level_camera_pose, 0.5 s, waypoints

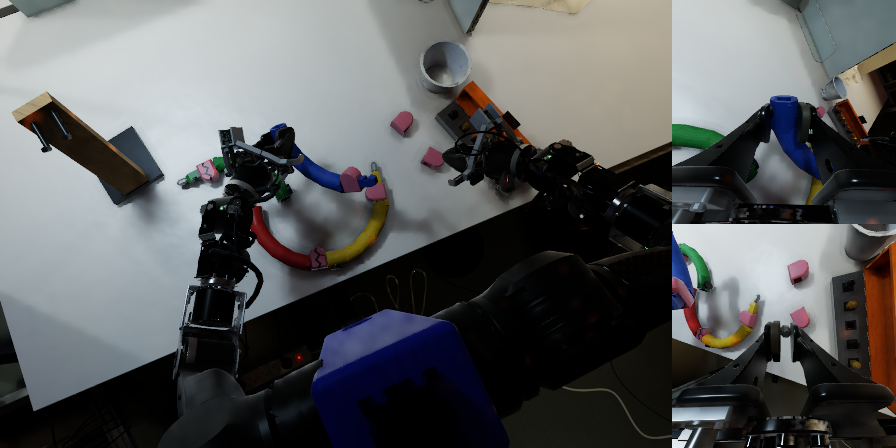R 209 798 252, -54 76 35, 79 31 53, 12. L -99 790 284, 34 45 83, 83 -56 -4, 30. Camera 919, 0 99 16, 100 0 0
R552699313446576535579531553012 L475698321534545583583444496030

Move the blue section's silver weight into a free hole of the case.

R570711327483593532589501547000 L475698321534545583583444496000
